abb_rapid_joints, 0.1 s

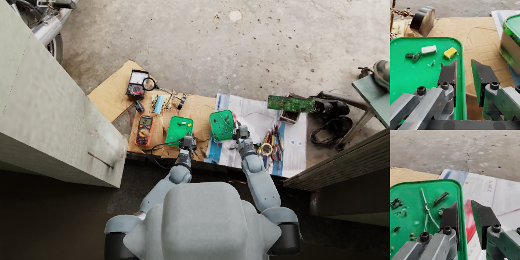R joints -67 73 14 72 17 1 1, 542 -218 106, 88 13 -45, 14 -99 0, 16. L joints 64 -77 11 -74 -21 1 -23, 497 21 102, 86 -20 -48, -22 -97 0, 17. Camera 29 10 1578, 31 -1 -95, -5 -100 -1
T_ROB_R: MoveAbsJ [-67.2,73.0,14.4,72.4,16.6,0.7,1.1], vmax, fine, tool0;
T_ROB_R: g_MoveTo 16.5;
T_ROB_L: MoveAbsJ [63.6,-77.2,10.7,-74.3,-20.6,1.1,-22.9], vmax, fine, tool0;
T_ROB_L: g_MoveTo 16.7;

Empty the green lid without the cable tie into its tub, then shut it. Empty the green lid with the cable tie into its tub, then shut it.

T_ROB_R: MoveAbsJ [-66.1,72.6,12.9,70.4,17.6,2.7,1.6], vmax, fine, tool0;
T_ROB_R: g_MoveTo 15.9;
T_ROB_L: MoveAbsJ [63.1,-77.5,11.0,-73.1,-20.5,0.6,-22.7], vmax, fine, tool0;
T_ROB_L: g_MoveTo 16.1;
